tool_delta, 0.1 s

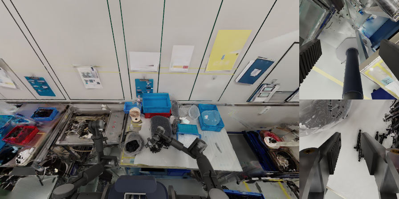R -2 1201 535, -17 95 24, 86 3 51, 29. L -449 1154 506, 1 100 -6, 78 3 63, 74. Camera 1315, 0 71 70, 100 -1 0

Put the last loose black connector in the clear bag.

R471550549497498501502 L500500500500500500500
